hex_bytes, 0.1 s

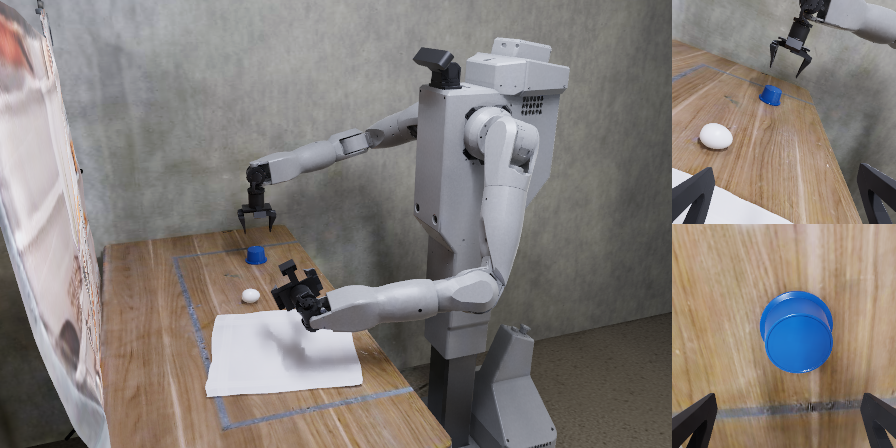R -288 784 2085, -1 100 0, -97 0 -24, 89. L -127 746 1573, -33 -1 95, 88 -36 30, 89. Base. Head 0 50. Camera 904, 0 34 94, 100 0 0

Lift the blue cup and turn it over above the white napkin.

83A7FC8AB8298067FE022800800800800800800025800800800800800
